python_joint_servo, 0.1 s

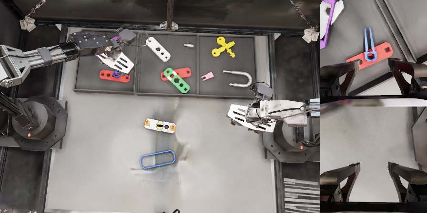R joints -2 -25 51 -2 64 107, 11 -269 102, -1 0 -100, -32 -95 0, 49. L joints 36 5 26 2 58 -22, 209 188 73, 1 -2 -100, -52 -85 1, 50. Camera -164 10 1061, 23 1 -97, 5 -100 0
right.servo_j([-0.036, -0.432, 0.894, -0.027, 1.111, 1.873])
right.gripper.move(0.049)
left.servo_j([0.631, 0.094, 0.451, 0.039, 1.020, -0.385])
left.gripper.move(0.050)

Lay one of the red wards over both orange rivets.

left.servo_j([0.644, 0.121, 0.482, 0.041, 0.985, -0.391])
